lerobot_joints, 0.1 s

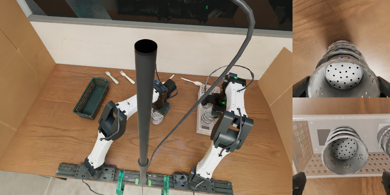R joints -15 114 103 -78 0 -100, 362 -361 159, 2 -1 -100, 99 -13 2, 92. L joints -43 124 113 -70 -3 -15, 346 -49 131, 14 -7 -99, -44 -90 0, 74. Camera -112 -8 930, 56 4 -83, 9 -100 2
{"right_j1.pos": -15.0, "right_j2.pos": 113.8, "right_j3.pos": 102.7, "right_j4.pos": -78.4, "right_j5.pos": -0.4, "right_j6.pos": -99.5, "right_grip.pos": 100, "left_j1.pos": -42.7, "left_j2.pos": 123.7, "left_j3.pos": 113.0, "left_j4.pos": -70.1, "left_j5.pos": -2.5, "left_j6.pos": -15.4, "left_grip.pos": 80}

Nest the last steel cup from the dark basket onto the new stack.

{"right_j1.pos": -15.0, "right_j2.pos": 113.8, "right_j3.pos": 102.7, "right_j4.pos": -78.4, "right_j5.pos": -0.4, "right_j6.pos": -99.5, "right_grip.pos": 100, "left_j1.pos": -42.7, "left_j2.pos": 126.7, "left_j3.pos": 113.5, "left_j4.pos": -70.3, "left_j5.pos": -2.4, "left_j6.pos": -15.3, "left_grip.pos": 76}
